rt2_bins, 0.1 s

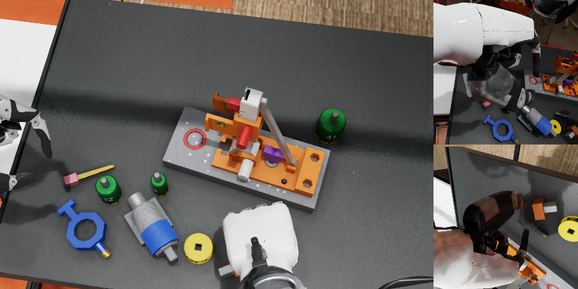R 246 -49 70, -1 -5 -100, 93 35 -2, 42, tips 11 76 184, 0 133 184, -11 82 116, -28 85 117, -46 87 119. L 279 189 220, -14 -74 -65, -89 38 -24, 24, tips 6 -83 183, -4 -124 180, -16 -84 118, -33 -83 117, -51 -87 118. Camera 93 -33 765, 40 6 -91, 14 -99 0

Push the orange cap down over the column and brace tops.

0 128 127 128 126 125 127 120 128 128 128 128 128 128 128 128 128 128 128 128 128 128 128 128 128 128 128 128 128 182 128 128 128 128 128 128 128 128 128 128 128 128 128 128 128
